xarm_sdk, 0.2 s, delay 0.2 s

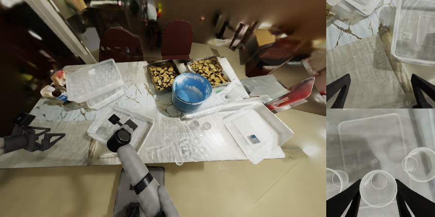R 512 -5 49, 26 38 -89, 82 -57 0, 47. L 452 285 187, 51 -14 -85, -26 -97 0, 89. Base. Camera 371 -246 621, 45 3 -89, 2 -100 -2
right.set_servo_cartesian([511.8, -5.3, 48.6, 179.8, -27.4, 55.5])
right.set_gripper_position(443)
left.set_servo_cartesian([451.6, 284.5, 186.6, 179.7, -32.3, -15.0])
left.set_gripper_position(843)
base.move(0.0, 0.0, 0.0)

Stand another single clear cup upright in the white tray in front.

right.set_servo_cartesian([511.2, -5.1, 44.7, 179.9, -27.4, 55.5])
right.set_gripper_position(423)
left.set_servo_cartesian([451.6, 284.5, 186.4, 179.7, -32.3, -15.0])
left.set_gripper_position(849)
